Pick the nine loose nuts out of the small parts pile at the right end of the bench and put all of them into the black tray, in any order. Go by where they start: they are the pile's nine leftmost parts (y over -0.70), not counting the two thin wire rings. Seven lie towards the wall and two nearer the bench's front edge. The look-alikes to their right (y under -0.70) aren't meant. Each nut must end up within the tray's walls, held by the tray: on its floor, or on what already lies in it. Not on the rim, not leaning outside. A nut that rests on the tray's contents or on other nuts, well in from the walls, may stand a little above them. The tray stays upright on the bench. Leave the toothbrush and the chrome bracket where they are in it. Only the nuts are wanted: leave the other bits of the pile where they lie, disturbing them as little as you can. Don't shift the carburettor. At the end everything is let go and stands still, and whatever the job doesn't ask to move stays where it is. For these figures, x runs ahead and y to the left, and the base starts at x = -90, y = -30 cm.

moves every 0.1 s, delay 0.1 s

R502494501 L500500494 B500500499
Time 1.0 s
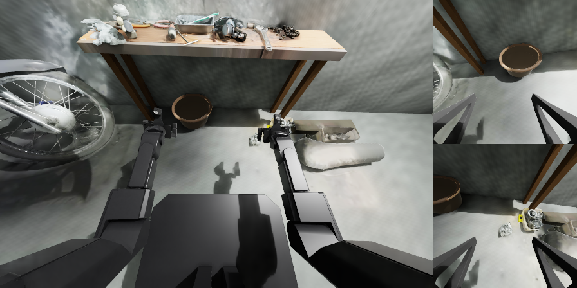C560 R580630352508553584599485500099e587605234 L441626354490550586598517502099e436605236

R501488502 L501503487
R507470506499499502500 L501502479
R513452510 L500506471
R522429517503501500500 L499505469
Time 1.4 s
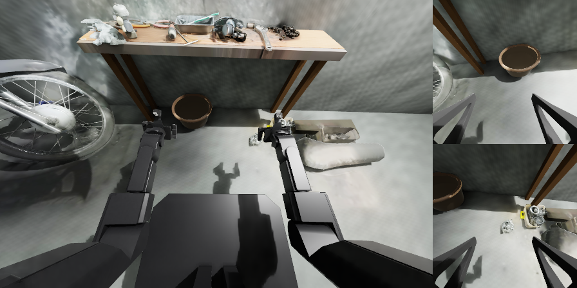C560 R580627351506558581599488501099e588605236 L442625350490550586598517501099e436606232

R521421517502501502500 L498503470
R520418517502500502500 L498500472
R522418516502500501500 L498500471
R523420515502500501500 L497501471
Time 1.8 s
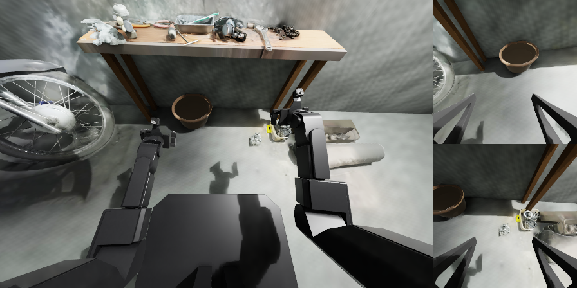C560 R588602356504562578600493500099e594601246 L442626340490550586598517501099e436606222

R522421514502500501500 L497502470
R523422514501500501500 L496502471
R522423514501500502500 L497501471
R522427513501501501500 L496501471
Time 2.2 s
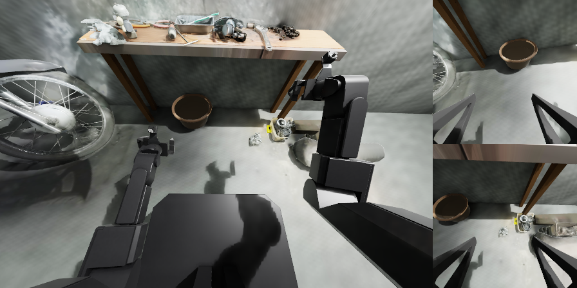C560 R595579360502565576600497500099e600593259 L442626331490550586599517501099e436605213

R521433511500501501500e530458534 L496500471
R518449510e532460524 L496501476
R518459508499501498500 L497501482
R508476505 L497500490
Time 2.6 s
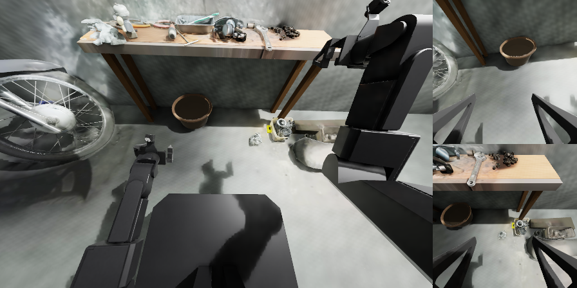C560 R603550365500564576600501499099e612577273 L442626321490550586598517501099e436603203

R506484503e525473502 L497500494
R504493501e517484499 L497501496
R504497500499500497500 L497502496
R500498501 L497502496
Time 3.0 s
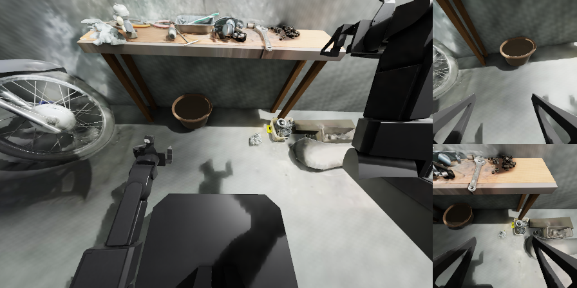C560 R605546365500566575600501500099e619569274 L442626320490550586598517501099e436603202

R500497501 L497502496
R500497501 L497502497
R500498501 L498501498
R500498501
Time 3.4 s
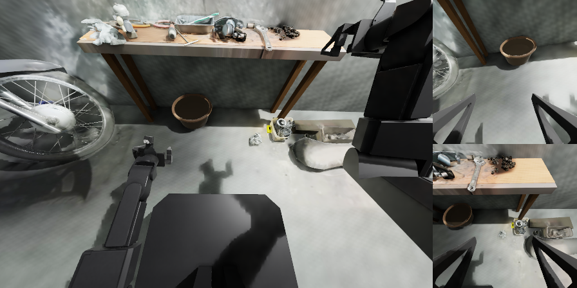C560 R605545366500566575600501499099e619569274 L441626319490551586598517502099e436602201

hold
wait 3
B505501500
B510502500
B515503500
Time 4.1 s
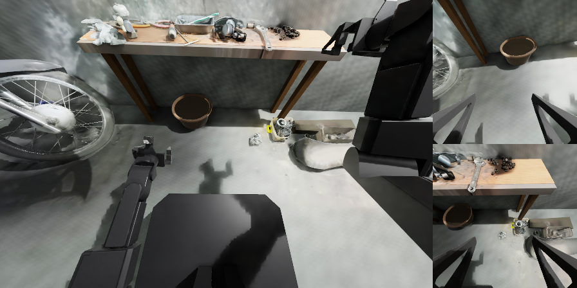C560 R605545366500566576600501499099e619569275 L441626319490551586598517502099e436602201

B518504500
B520505500
B520505500
B520505500
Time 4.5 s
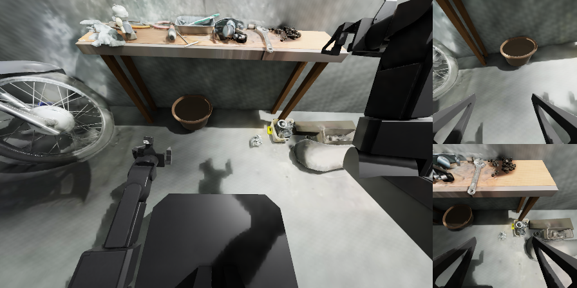C560 R597543363501566575600501499099e611567271 L433624317490551586598517501099e426600199

B520505500
B520505500
B520505500
B521505500
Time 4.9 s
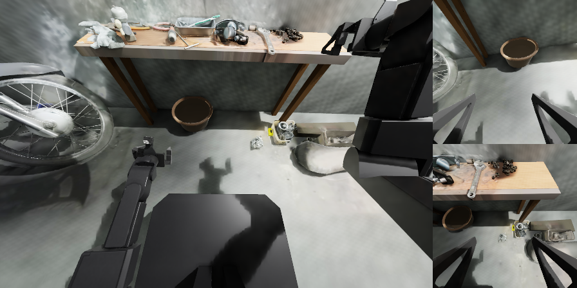C560 R596545364500566575600501499099e610569273 L432627318490551586598517501099e426603200

B521505500
B521505500
B520505500
B520505500
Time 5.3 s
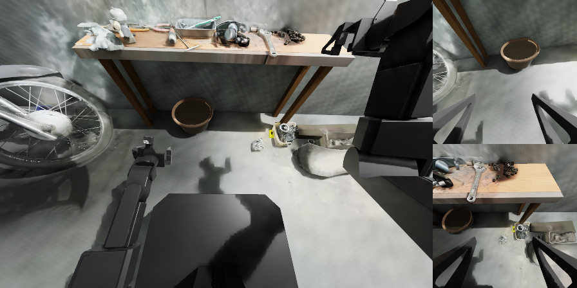C561 R602543366501566575600501498099e615567274 L437625322491551586598517500099e430601204

B520505500
B520505500
B520506500
B520506500
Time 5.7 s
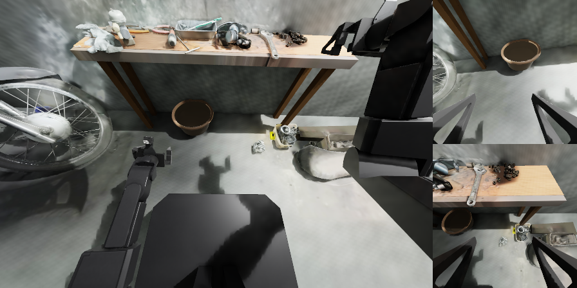C560 R599543368500566575600501499099e613567276 L435624321490551586598517502099e430600203

B520506500
B521505500
B521505500
B521505500
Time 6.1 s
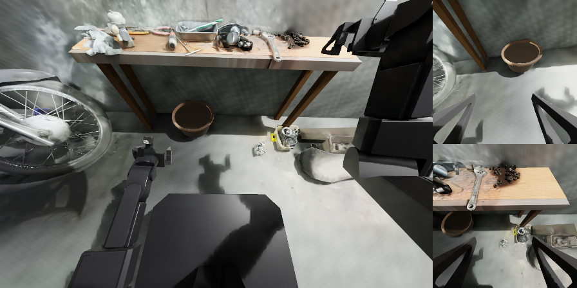C560 R597545365500566575600501499099e611569273 L433627318490551586598517501099e427603200

B520505500
B520505500
B520505500
B520505500
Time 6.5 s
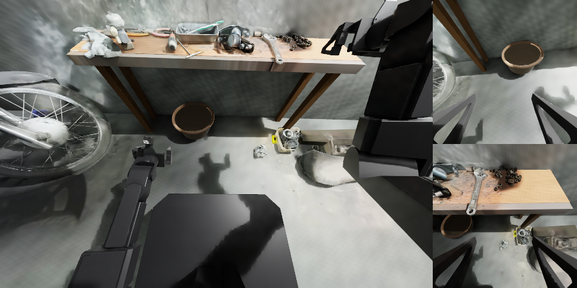C560 R602547362500566575600501499099e616571271 L438628316490551586598517502099e432604198

B520505500
B520505500
B520505500
B520505500
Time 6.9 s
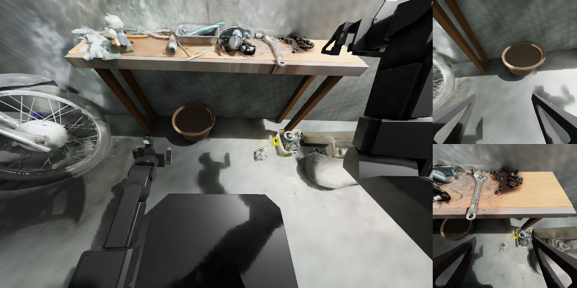C561 R599544364500566575600501499099e613568273 L435626318490551586598517501099e430602200

B521505500
B521505500
B521505500
B521505500
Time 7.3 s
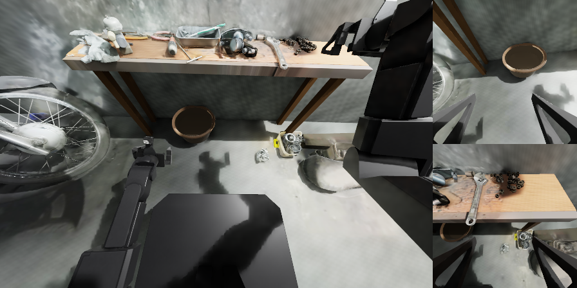C560 R599546364501566575600501499099e613570273 L435627319490551586598517501099e428603201

B520505500
B520505500
B520505500
B520505500
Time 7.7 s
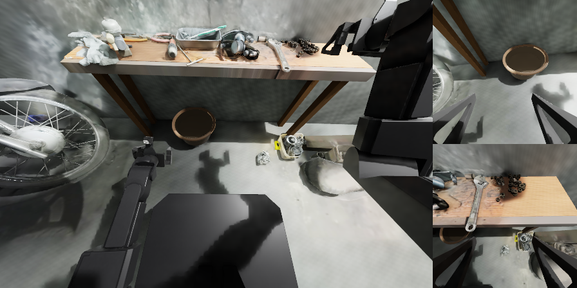C560 R598543365500566575600501499099e612567273 L434624318490551586598517501099e428600200

B520506500
B520506500
B520506500
B520505500
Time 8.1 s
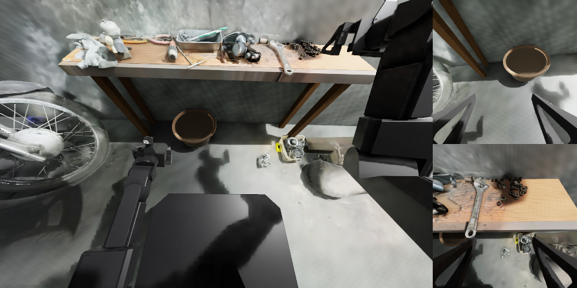C560 R596547366500566575600501499099e610571275 L432628320490551586598517501099e426604202

B520505500
B521505500
B521505500
B521505500
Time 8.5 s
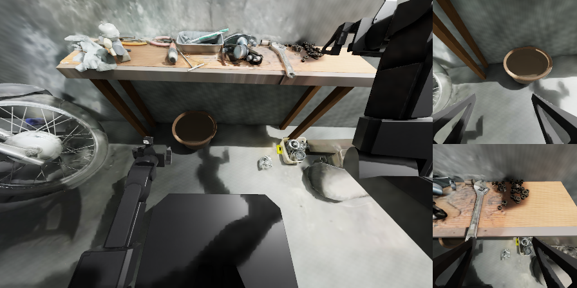C560 R598544363499566575600501500099e613568272 L435626315489551585598517503099e430602197

B520505500
B520505500
B520505500
B520505500
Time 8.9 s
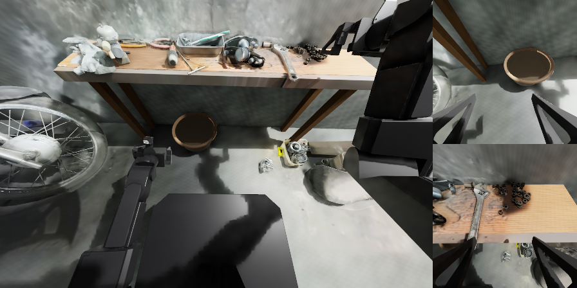C560 R599545365500566575600501499099e613569273 L435626319490551586598517501099e429602201

B520505500
B520505500
B520505500
B520505500
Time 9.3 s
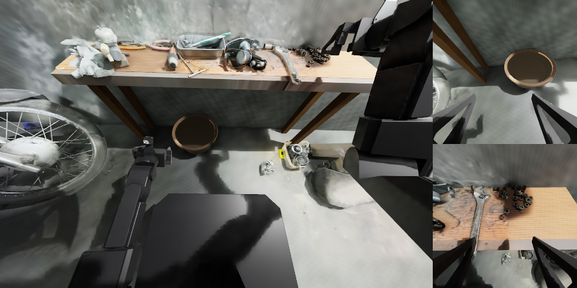C561 R596544363500566575600501499099e610568272 L432625317490551586598517502099e426601198

B521505500
B521505500
B521505500
B520505500
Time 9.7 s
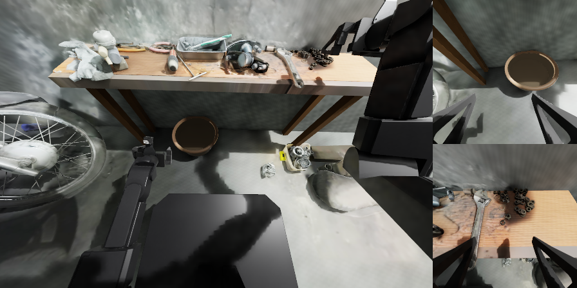C561 R597546362500566575600501499099e612570271 L434628316490551586598517502099e428604198

B520505500
B520505500
B520506500
B520506500
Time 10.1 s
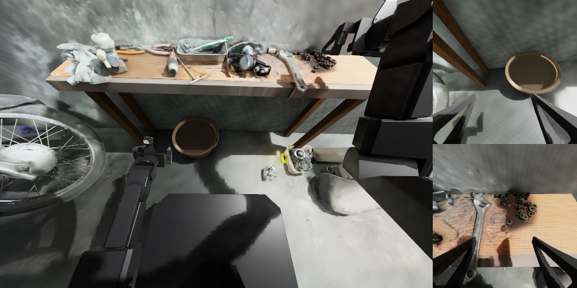C560 R600543366499566575600501500099e615567275 L437624318489551585598517502099e432600200

B520506500
B520505500
B521505500
B521505500
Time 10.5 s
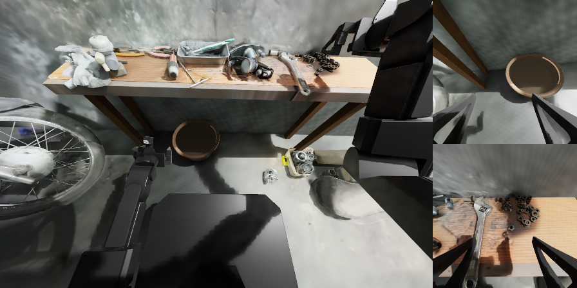C560 R598546363500566575600501500099e612570271 L434628315489551586598517502099e429604197

B521505500
B521505500
B520505500
B515504500
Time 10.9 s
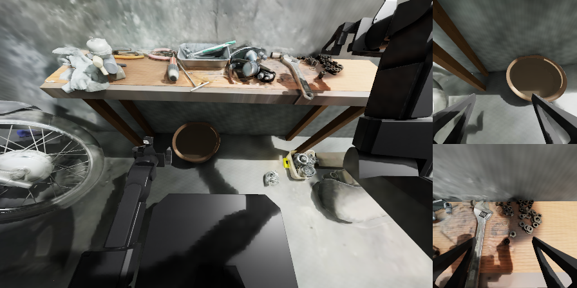C560 R597548369500566575600501499099e611572277 L433629322490551586598517502099e427605203

B510503500
B506502500
hold
hold
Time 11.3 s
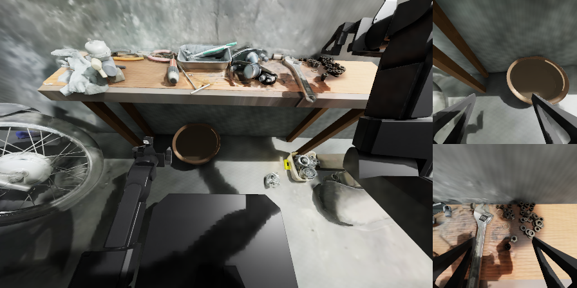C560 R598543363501566575600501499099e612567271 L434625317490551586598517501099e428601199

hold
hold
R501504505499501500460
R503507509498503500460
R507516520495506500466e506486507
